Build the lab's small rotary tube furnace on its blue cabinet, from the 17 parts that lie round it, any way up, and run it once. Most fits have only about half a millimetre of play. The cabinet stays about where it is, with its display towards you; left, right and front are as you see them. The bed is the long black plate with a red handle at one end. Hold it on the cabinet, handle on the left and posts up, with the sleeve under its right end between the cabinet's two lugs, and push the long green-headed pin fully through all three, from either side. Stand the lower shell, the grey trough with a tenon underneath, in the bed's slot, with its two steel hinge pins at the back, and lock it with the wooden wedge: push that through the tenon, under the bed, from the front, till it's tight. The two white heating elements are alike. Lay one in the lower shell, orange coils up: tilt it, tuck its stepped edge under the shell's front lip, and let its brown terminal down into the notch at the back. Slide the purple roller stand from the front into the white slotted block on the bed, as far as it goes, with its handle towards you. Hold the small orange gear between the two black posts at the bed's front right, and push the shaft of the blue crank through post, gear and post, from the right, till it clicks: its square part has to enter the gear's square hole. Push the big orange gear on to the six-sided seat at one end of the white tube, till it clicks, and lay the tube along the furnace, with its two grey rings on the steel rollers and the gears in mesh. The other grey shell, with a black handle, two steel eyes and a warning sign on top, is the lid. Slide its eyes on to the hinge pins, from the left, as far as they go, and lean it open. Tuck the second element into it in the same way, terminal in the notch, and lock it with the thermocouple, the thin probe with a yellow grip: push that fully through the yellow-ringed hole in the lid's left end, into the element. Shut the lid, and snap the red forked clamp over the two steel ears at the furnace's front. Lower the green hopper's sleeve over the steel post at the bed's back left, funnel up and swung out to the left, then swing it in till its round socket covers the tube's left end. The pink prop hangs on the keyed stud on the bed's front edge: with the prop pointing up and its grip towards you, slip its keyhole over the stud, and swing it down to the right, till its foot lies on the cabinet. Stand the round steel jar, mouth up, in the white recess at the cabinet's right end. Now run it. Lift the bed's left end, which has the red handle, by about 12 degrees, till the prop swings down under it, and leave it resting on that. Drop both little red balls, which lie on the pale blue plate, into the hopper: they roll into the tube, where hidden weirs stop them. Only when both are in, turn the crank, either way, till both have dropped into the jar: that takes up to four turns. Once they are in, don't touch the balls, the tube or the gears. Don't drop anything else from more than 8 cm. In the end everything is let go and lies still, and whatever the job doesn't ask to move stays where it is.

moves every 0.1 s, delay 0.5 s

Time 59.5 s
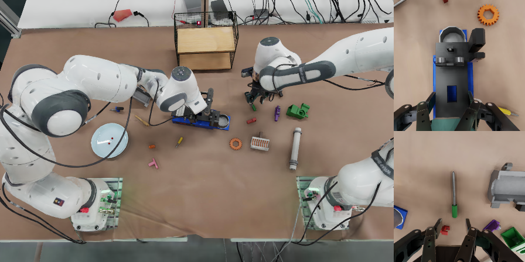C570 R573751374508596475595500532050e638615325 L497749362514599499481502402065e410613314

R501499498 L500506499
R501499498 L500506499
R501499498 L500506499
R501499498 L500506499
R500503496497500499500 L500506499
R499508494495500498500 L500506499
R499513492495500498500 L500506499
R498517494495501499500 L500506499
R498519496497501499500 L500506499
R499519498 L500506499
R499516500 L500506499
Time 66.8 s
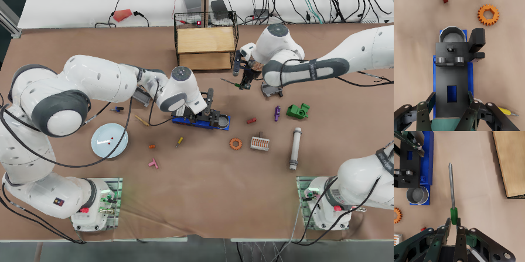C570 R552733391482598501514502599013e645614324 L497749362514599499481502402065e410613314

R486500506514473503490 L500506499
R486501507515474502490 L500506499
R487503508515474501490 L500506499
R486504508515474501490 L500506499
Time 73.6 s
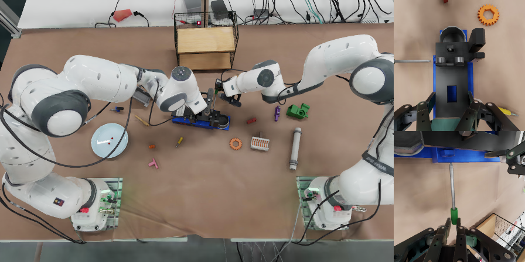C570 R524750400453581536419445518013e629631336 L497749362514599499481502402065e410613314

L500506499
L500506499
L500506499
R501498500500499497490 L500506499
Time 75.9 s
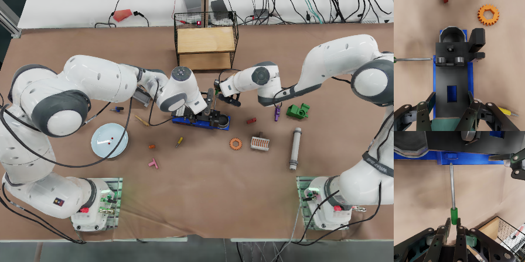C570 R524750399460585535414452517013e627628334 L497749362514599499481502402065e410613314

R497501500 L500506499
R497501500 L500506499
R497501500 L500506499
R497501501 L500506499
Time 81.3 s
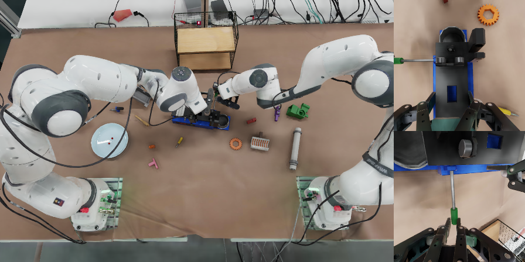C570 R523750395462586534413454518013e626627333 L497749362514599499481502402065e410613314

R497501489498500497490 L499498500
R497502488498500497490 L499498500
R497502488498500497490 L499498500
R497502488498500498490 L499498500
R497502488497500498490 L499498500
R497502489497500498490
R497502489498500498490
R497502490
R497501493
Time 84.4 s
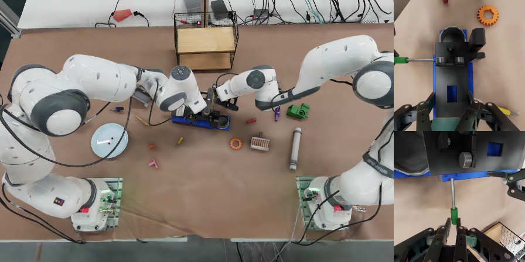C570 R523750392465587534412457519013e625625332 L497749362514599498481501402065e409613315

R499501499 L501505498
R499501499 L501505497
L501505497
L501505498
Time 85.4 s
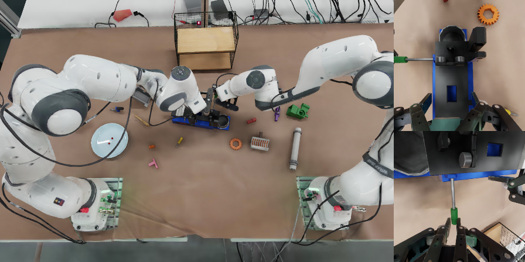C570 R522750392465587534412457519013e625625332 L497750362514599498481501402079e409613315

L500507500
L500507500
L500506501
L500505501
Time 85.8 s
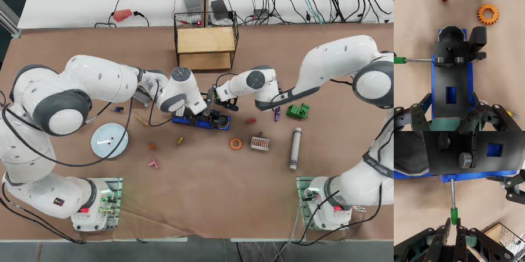C570 R522750392465587534412457519013e625625332 L497751362515599498481501402079e410614315

L500503502
L500503502
L500503502
L500503502
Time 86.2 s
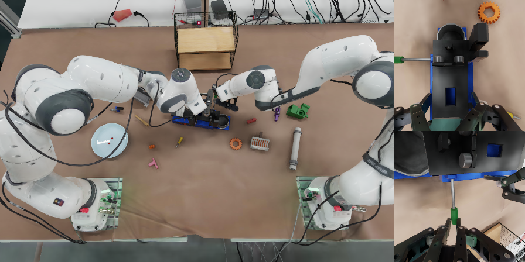C570 R522750392465587533412457519013e625625332 L497753362515599498481501402079e410614316

L500503502
L500503502
L500505502
L500506502
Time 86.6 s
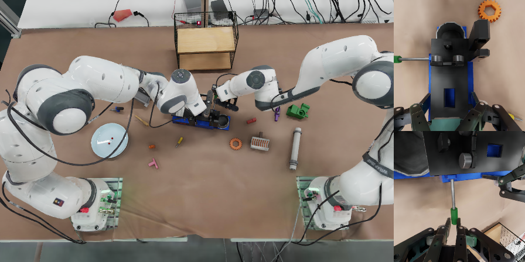C570 R522750392464587533412457519013e625626332 L497754361515599498482501402079e411615316

L500507502
L500509502
L500510502
L500512502
L500512502
L500511502
L500511502
L500511502
L500511502
L500511502
L500511502
L500511502
L500511502
L500511502
L500511502
L500511502
L500511502
R500500500499500499490 L500511502
R500501500497499498490 L500511502
R500501499497499498490 L500511502
R500500498 L500511502
R500500497 L500511502
R500500495 L500511502
R500500493 L500511502
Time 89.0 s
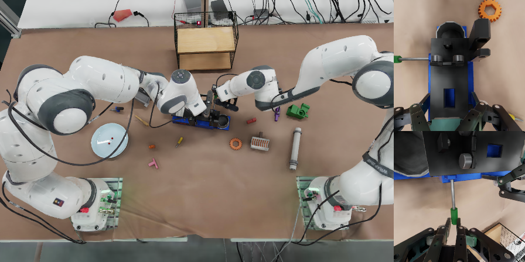C570 R522750392464587533412457519013e625626332 L497754361515599498482501402080e411615316

R499500492 L500511502
R499500490 L500511502
R499500488 L500511502
R498500487 L500511502
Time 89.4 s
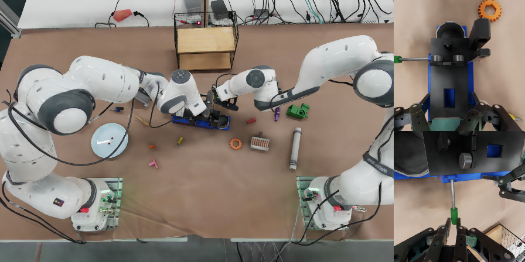C570 R522751392464588532412457519013e626627333 L497754361515599498482501402080e411615316

R498500485 L500511502
R498500483 L500511502
R498500482 L500511502
R498500481 L500511502
R498499481 L500511502
R498499481 L500511502
R498499480 L500511502
R498499479 L500511502
R498499478 L500511502
R498499476 L500511502
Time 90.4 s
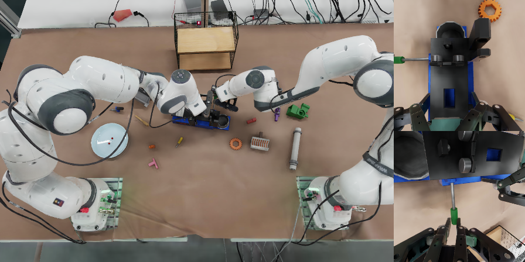C570 R521751390464588531412457519013e626627333 L497754361515599498482501402080e411615316

R498498474 L500511502
R497498473 L500511502
R497498471 L500511502
R496498469 L500511502
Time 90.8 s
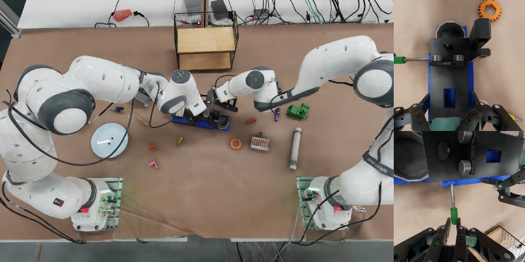C570 R521751390464588531412457519013e626627333 L497754361515599498482501402080e411615316

R496498468 L500511502
R496499466 L500511502
R496499465 L500511502
R496499466 L500511502
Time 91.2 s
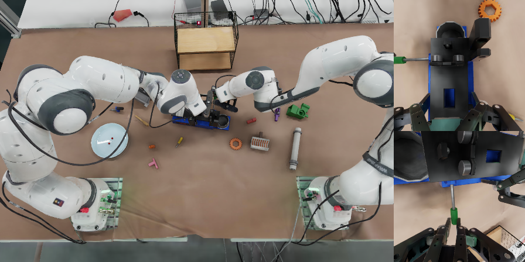C570 R521751390464588532412457519013e626627333 L497754361515599498482501402080e411615316

R496499468 L500511502
R496499470 L500511502
R497499471 L500511502
R497499472 L500511502
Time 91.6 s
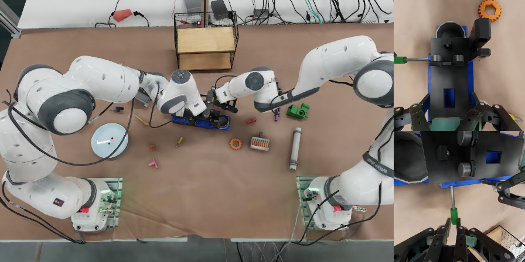C570 R521751389465588532412457519013e626626333 L497754361515599498482501402080e411615316

R497499473 L500511502
R497499473 L500511502
R497499474 L500511502
R497499474 L500511502
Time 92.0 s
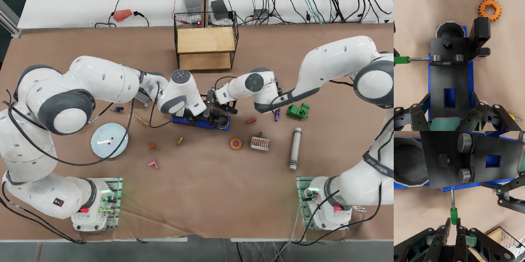C570 R521751388465588532412457519013e625626332 L497754361515599498482501402080e411615316

R497498474 L500511502
R497498474 L500511502
R497498474 L500511502
R497498474 L500511502
R497498474 L500511502
R498498474 L500511502
R498498474 L500511502
R498498474 L500511502
R498498475 L500511502
R498498475 L500511502
R498498475 L500511502
R498498475 L500511502
R498498475 L500511502
R498498475 L500511502
R498498476 L500511502
R498498476 L500511502
R498498476 L500511502
R498498476 L500511502
R498498476 L500511502
R500500500500500500490 L500511502
L500511502
L500511502
L500511502
L500511502
L500511502
L500511502
L500511502
L500511502
L500511502
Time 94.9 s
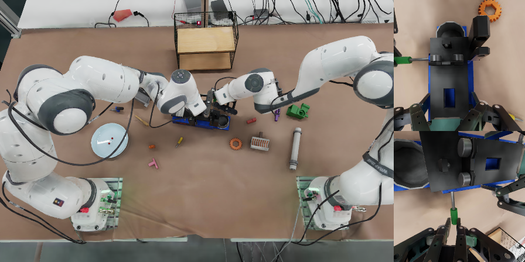C570 R521751387464588532412457519013e625626332 L497754361515599498482501402080e411615316

R501498499 L500511502
R501498499 L500511502
R501498499 L500511502
R501498499 L500511502
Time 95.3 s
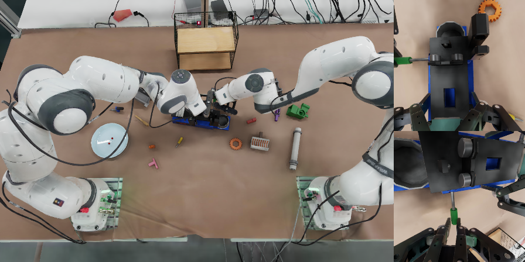C570 R520752387464588531412457519013e625626332 L497754361515599498482501402080e411615316

R501498499 L500511502
R501498499 L500511502
R501498499 L500511502
R501498499 L500511502
R501497499 L500512502
R501497499 L500511502
R501497499 L500511502
R501497499 L500511502
R501497499 L500511502
R501497499 L500511502
R501497499 L500511502
R501497499 L500511502
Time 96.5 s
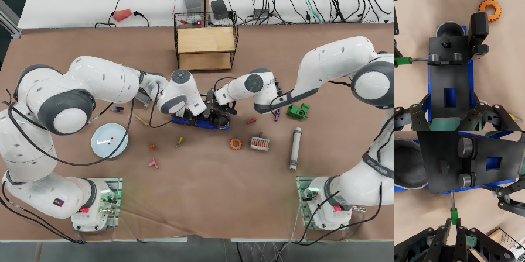C570 R520752387464588531412457519013e624626332 L497754361515599498482501402080e411615316

R501497499 L500511502
R501497499 L500511502
R501497499 L500511502
R501497499 L500511502
R501498499 L500511502
R502496499502501501490 L501511502500500498500
R503495499504502501490 L501511502500500497500
R504494499506504502490 L501511501500500495500
R504494499508504503490 L499511500499501494500
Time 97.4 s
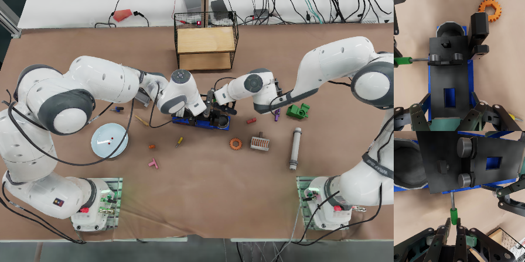C570 R520752387465588532412458520013e624625332 L497754361515599498482501402080e411615316

R503495499506503502490 L498511498498501493500
R502497500504502502490 L498511497497501492500
R501498500 L498511497496500492500
L498511497496500492500
L498510497496501492500
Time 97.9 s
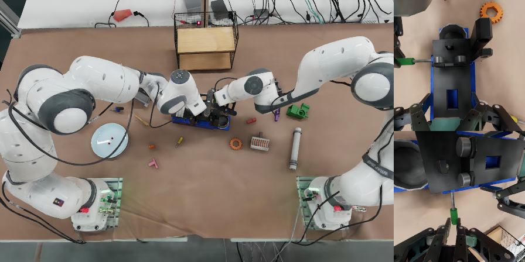C570 R521751387465587535412457521013e623624331 L498754362517598499482502402080e411615317

L498510496496501492500
L498510496497501494500
L498510496497500496500
L498510496497500497500
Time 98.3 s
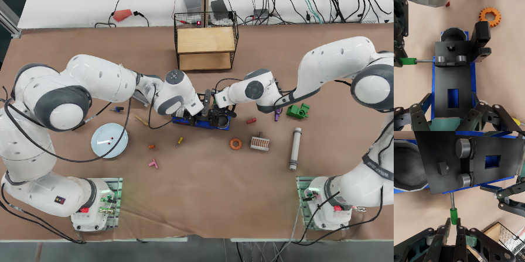C570 R521750387465586539413455521013e622623329 L498754363524597499482503402080e408615318

L498510496497501498500
L498510496498501498500
L498510496498501498500
L498510496
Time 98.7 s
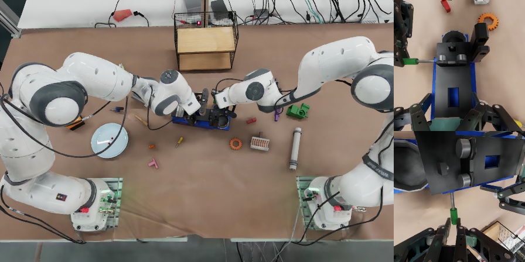C570 R521750387465585540414454521013e622623329 L498754363529596498482503402080e405616321

L498511496
L498511496
L498511496
L498511496
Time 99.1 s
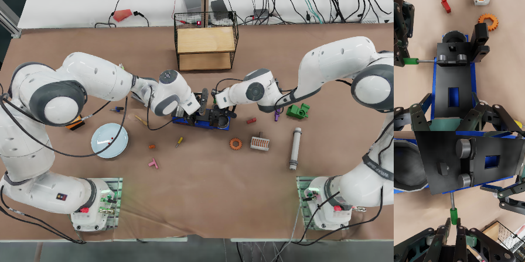C570 R521750387465585540414454521013e622622329 L498754363530595498482503402080e405616321

L498511496
L498511496
L498511496
R500500499 L498511496
R500500498500499501490 L498511496
R500500496 L498511496
R500500495499500502490 L498511496
R500501495 L498511496
R500501494499500503490 L498511496
R500501493499500503490 L498511496
R500501492499501503490 L498511496
R500501493499501503490 L498511496
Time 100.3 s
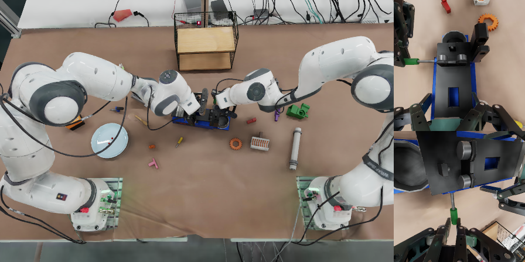C570 R521750386463584540414453520013e622622329 L498754363530595498482503402080e405616321

R500500493499501503490 L498511496
R500500493499501503490 L498511496
R500500493499501503490 L498511496
R500500493499501503490 L498511496
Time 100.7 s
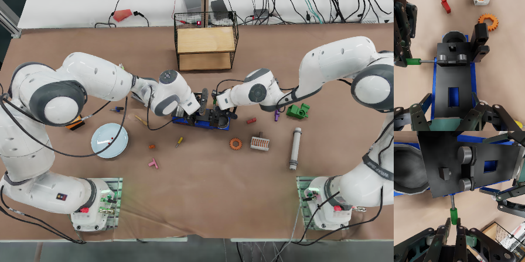C570 R521750385461583540415451519013e622622329 L498754363530595498482503402080e405616321

R500500493498501503490 L498511496
R500500493498501503490 L498511496
R500500493498501503490 L498511496
R499501491498500503490 L498511496
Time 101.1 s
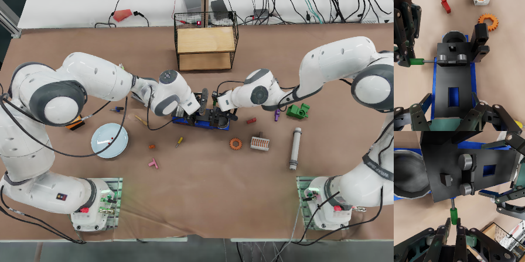C570 R521750384459582540416449519013e622622329 L498754363530595498482503402080e405616321

R499501492498500503490 L498511496
R499501492498500502490 L498511496
R499502492497500502490 L498511496
R498502492497500502490 L498511496
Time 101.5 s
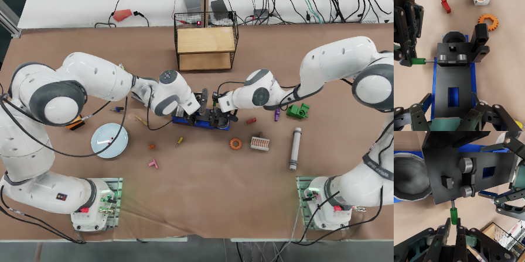C570 R521750383458581540417448519013e622622329 L498754363530595498482503402080e405616321

R498502492497500502490 L497511496
R498502492497500502490 L497511496
R498502493 L497511496
R497502494 L497511496
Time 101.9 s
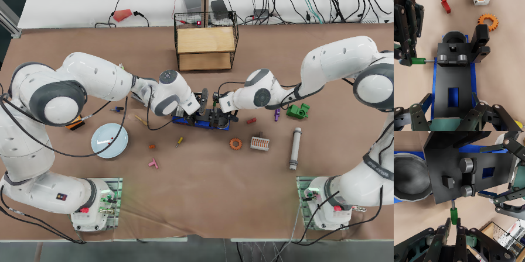C570 R521750383457581540418447519013e623622329 L498754363530595498482503402080e405616321

R497502495 L497511496
R497502496 L497511496
R497502496 L497511496
R497501497 L497511496
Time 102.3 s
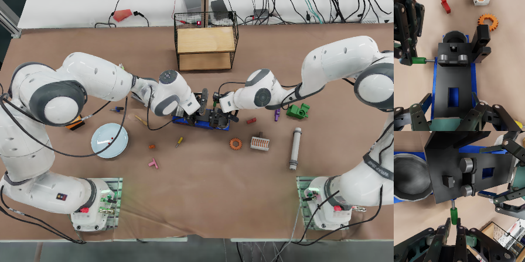C570 R521749382457581540418446519013e624622329 L498754363530595498482503402080e405616321

R498501500 L497511496
R499500506 L497511496
R500500508 L497511496
R500500508 L497511496
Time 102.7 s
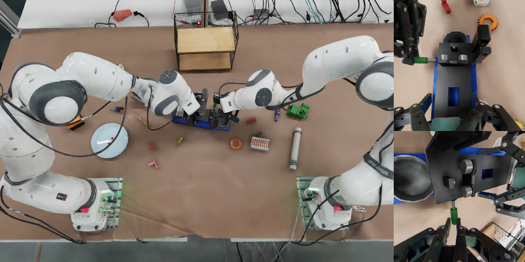C570 R521750381456581539419446521013e625623330 L499754363530595498482503402080e405616321

R500499505 L497511496
R501498502 L497511496
R501498501500500500490 L497511496
R501498501500500500515 L497511496
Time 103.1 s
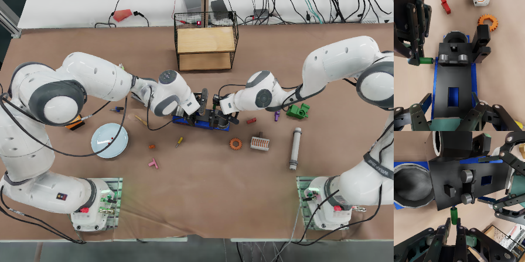C570 R520750379455581537419446520013e625623330 L499754363531595498482503402080e404616321

R501498501500500500515 L497511496
R501498501501500500515 L497511496
R502499501501500500508 L497511496
R504501501 L497511496
R504502501 L497511496
R504502500 L497511496
R503501500 L497511496
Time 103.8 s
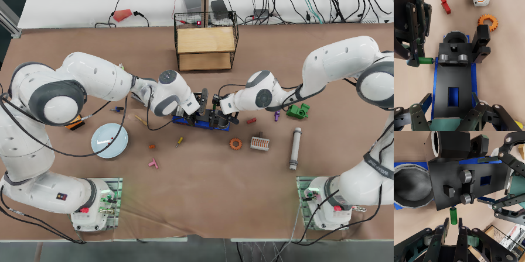C570 R520750379455581537419445520024e625623330 L499754363531595498482503402080e404616321

R503501499 L497511496
R502501499 L497511496
R502501499 L497511496
R502501499 L497511496
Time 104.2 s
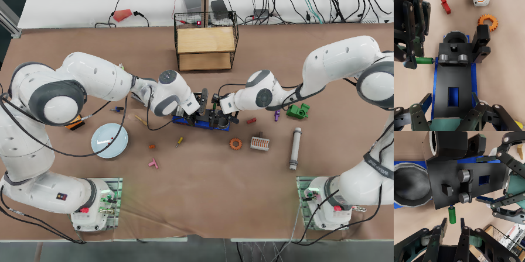C570 R520749379454581537419445520028e625623330 L499754363531595498482503402080e404616321

R502501499 L497511496
L497511496
L497511496
L497511496
L497511496
L497511496
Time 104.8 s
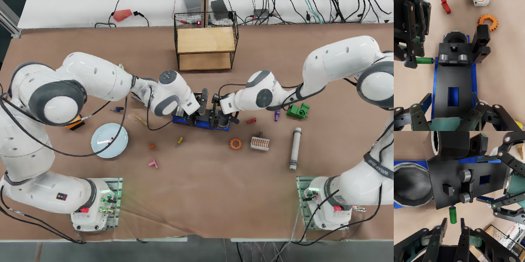C570 R520749379454581537419445520028e625623330 L499754363531595498482503402080e404616321

L497511496
L497511496
L497511496
L497511496
L497511496
L497511496
L497511496
R500501504 L497511496
R500501507 L497511496
R501501510 L497511496
R501501512 L497511496
R500501514 L497511496
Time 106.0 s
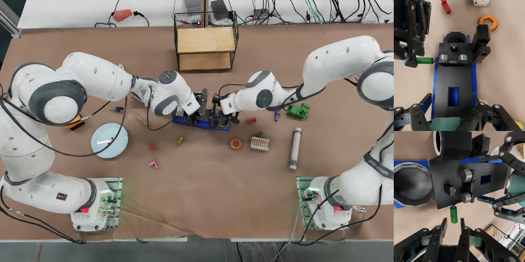C570 R521749379455581538419445520028e625622330 L499754363531595498482503402080e404616321

R499501515 L497511496
R498501513 L497511496
R497502509 L497511496
R496502506 L497511496
R495503503 L497511496
R495503503 L497511496
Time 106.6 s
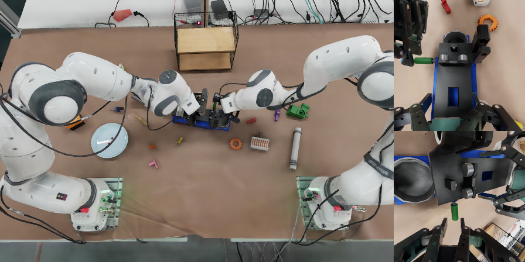C570 R522749381456581539419445520028e625622330 L499754363531595498482503402080e404616321

R495503503 L497511496
R495503503 L497511496
R495504502 L497511496
R495505500 L497511496
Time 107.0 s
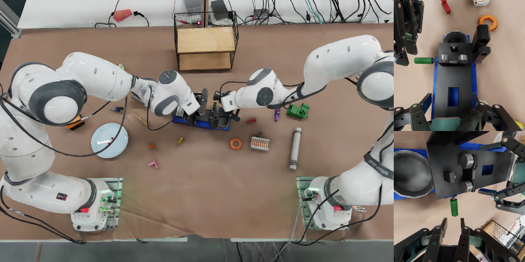C570 R522749383456580540419445521028e626623330 L499754363531595498482503402080e404616321

R496505499 L497511496
R497505498 L497511496
R498504499 L497511496
R499503500 L497511496
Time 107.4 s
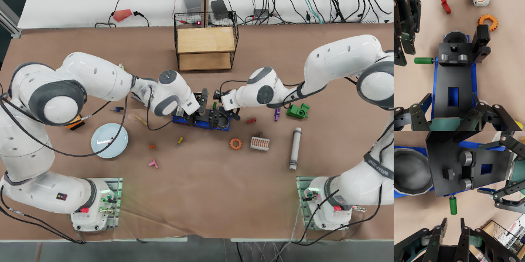C570 R522748384455581539419445520028e626623330 L499754363531595498482503402080e404616321

L497511496
L497511496
L497511496
R501498500 L497511496
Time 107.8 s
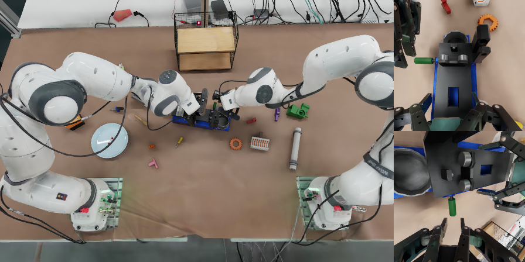C570 R521749384455581538419445519028e625623331 L499754363531595498482503402080e404616321

R501498500 L497511496
R501498500 L497511496
R501498500 L497511496
R501498500 L497511496
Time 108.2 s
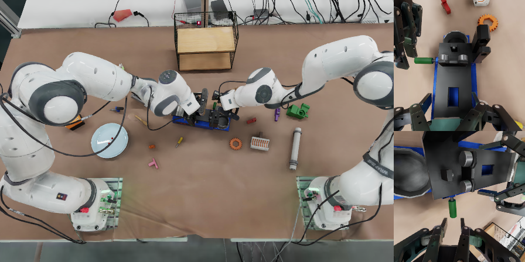C570 R521750384455581538419445520028e625624331 L499754363531595498482503402080e404616321

R501498500 L497511496
R501498500500500500471 L497511496
R501498500500500500471 L497511496
R501498500500500500472 L497511496
R501499500500500500488 L497511496
R502499500 L497511496
R502499500 L497511496
L497511496
L497511496
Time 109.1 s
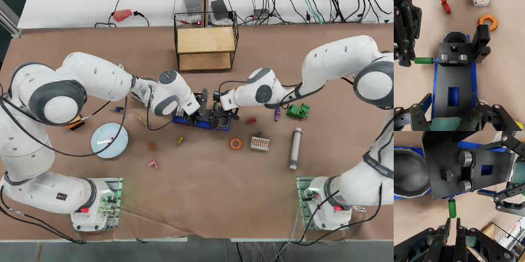C570 R521750384455581537419445520006e625624331 L499754363531595498482503402080e404616321

L497511496
L497511496
L497511496
R500499497 L497511496
R500499496 L497511496
R500500495 L497511496
R501500495 L497511496
R502501494 L497511496
R502501494 L497511496
R503501494 L497511496
R503501494 L497511496
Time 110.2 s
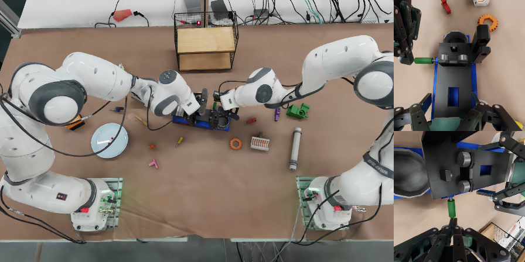C570 R520750384454581537419445520000e625624331 L499754363531595498482503402080e404616321

R503500494 L497511496
R503500493 L497511496
R502500493 L497511496
R503500493 L497511496
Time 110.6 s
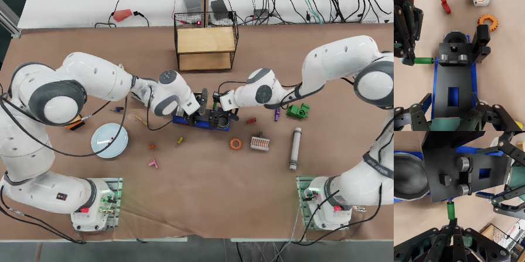C570 R520750382454581537419445519000e625624331 L499754363531595498482503402080e404616321

R503500492 L497511496
R503500491 L497511496
R503500491 L497511496
R503500492 L497511496
